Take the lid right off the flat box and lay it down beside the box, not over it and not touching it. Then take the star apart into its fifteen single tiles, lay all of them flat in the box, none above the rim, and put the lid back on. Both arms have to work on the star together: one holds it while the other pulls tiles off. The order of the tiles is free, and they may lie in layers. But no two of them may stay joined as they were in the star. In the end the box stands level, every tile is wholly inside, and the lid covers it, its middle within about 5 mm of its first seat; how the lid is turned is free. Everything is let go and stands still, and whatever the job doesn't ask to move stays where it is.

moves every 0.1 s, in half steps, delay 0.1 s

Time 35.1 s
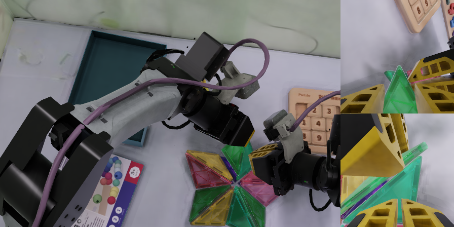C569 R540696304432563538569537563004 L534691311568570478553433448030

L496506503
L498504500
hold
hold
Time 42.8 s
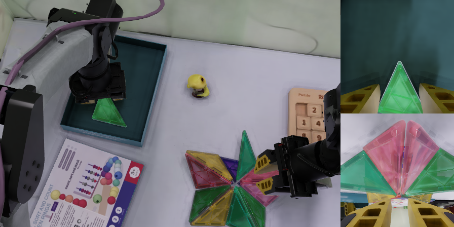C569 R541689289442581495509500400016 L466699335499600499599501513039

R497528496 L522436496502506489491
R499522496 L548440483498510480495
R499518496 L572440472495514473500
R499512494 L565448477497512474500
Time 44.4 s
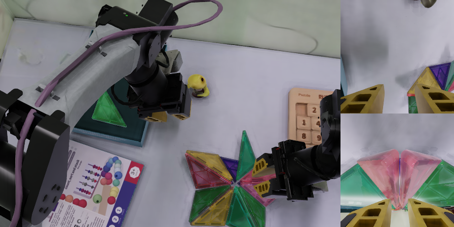C569 R540693289441581495507500400016 L505687318540589478591458496030

L605498465488516460500
L601502464488516460500
L594502467488514462500
L569496478492510469500
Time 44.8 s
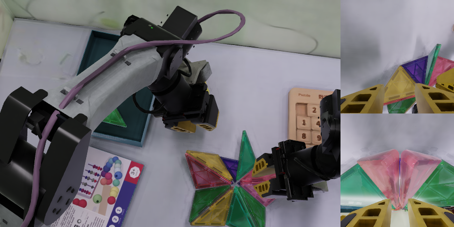C569 R540693289441581495507500400016 L517688314550582471584446491030

L559500478491508473500
L551502480491508477500
L551506478491508477500
L546506477492508479500
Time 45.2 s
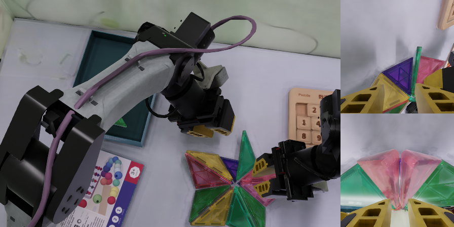C569 R540693289441581495507500400016 L525690311556576467578438490030

L541504480492508481500
L535504483493506483500
L531506484493506483500
L531506482493506483500
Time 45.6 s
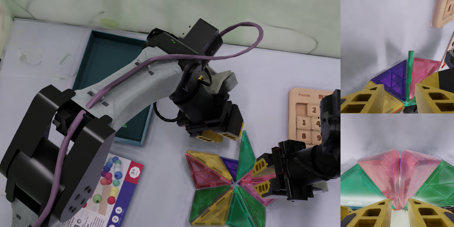C569 R540693289441581495507500400016 L528691310559573465575435490030

L529506480493506483500
L527506481493506485500
L523502483493506487500
L518500488496504489500
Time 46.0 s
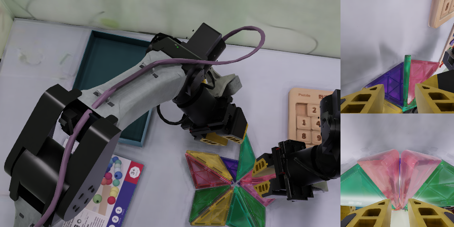C569 R540693289441581495507500400016 L530692309561571464573432490030

L516498489496504491500
L514496489496504491500
L514496487494504491500
L512498489495504493500
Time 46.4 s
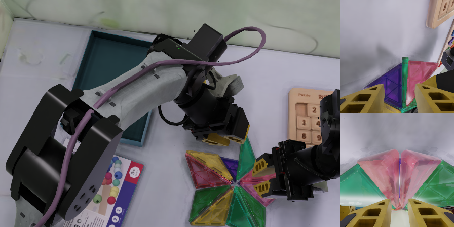C569 R540693289441581495507500400016 L531692309562569463571430490030

L507500493497504494500
L503500495
hold
hold
